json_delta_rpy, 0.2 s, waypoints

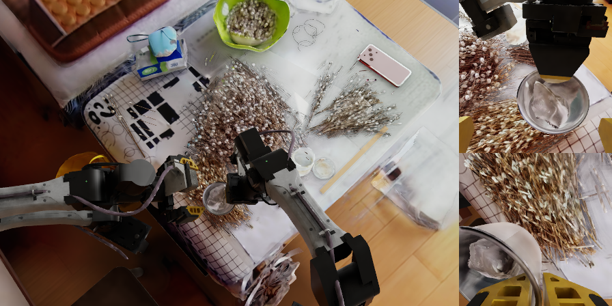R 185 33 115, -20 32 -93, 50 -78 -38, 6. L 150 117 170, 53 -68 -50, -79 -61 0, 92. Camera -59 -77 1088, 33 17 -93, 45 -89 0

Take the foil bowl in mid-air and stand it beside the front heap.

{"right": {"position": {"x": -56.1, "y": -26.7, "z": -12.4}, "rotation": {"roll": -1.2, "pitch": 0.5, "yaw": -12.8}, "grip": 0.05}, "left": {"position": {"x": -0.1, "y": 0.4, "z": 0.4}, "rotation": {"roll": 0.4, "pitch": 0.3, "yaw": -0.2}, "grip": 0.99}}
